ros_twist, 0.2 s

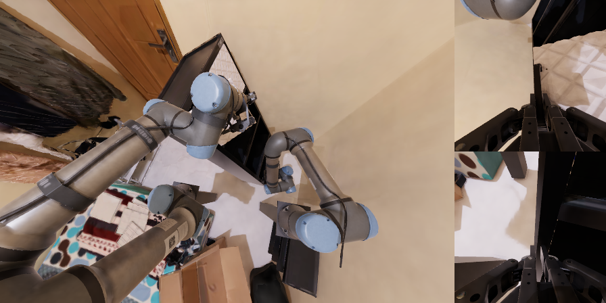R 238 -203 357, -24 47 -85, 97 17 -17, 11. L 427 16 1152, 56 -18 -81, -31 86 -41, 13. Camera 71 -20 1598, 31 15 -94, 18 -98 -10

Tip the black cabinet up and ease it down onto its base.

right_twist: {linear: {x: -0.006, y: -0.014, z: -0.013}, angular: {x: 0.00, y: 0.01, z: 0.02}}
right_gripper: {position: 0.010}
left_twist: {linear: {x: 0.010, y: -0.051, z: -0.005}, angular: {x: 0.08, y: 0.01, z: 0.07}}
left_gripper: {position: 0.000}
